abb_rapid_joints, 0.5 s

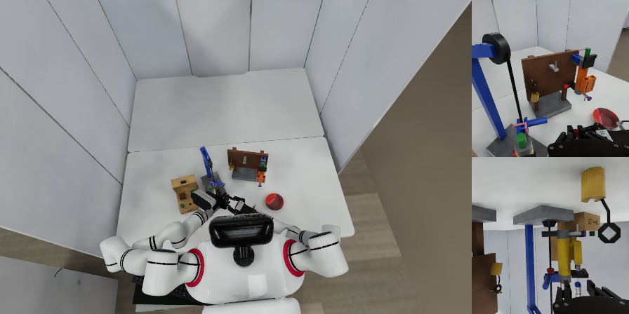R joints 13 111 -156 -50 -155 54 5, 319 35 148, 57 82 0, -82 57 2, 32. L joints -16 -83 148 130 8 -44 -57, 325 48 210, 63 -54 -56, -65 -76 1, 10. Camera -112 20 1326, 49 -3 -87, -10 -100 -2
T_ROB_R: MoveAbsJ [13.4,110.8,-156.3,-50.4,-154.6,54.2,5.2], vmax, fine, tool0;
T_ROB_R: g_MoveTo 31.7;
T_ROB_L: MoveAbsJ [-16.3,-82.7,148.3,129.5,8.1,-44.2,-57.0], vmax, fine, tool0;
T_ROB_L: g_MoveTo 9.7;

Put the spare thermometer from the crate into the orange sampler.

T_ROB_R: MoveAbsJ [19.3,110.8,-157.7,-44.8,-155.4,58.0,10.6], vmax, fine, tool0;
T_ROB_R: g_MoveTo 0.0;
T_ROB_L: g_MoveTo 0.0;
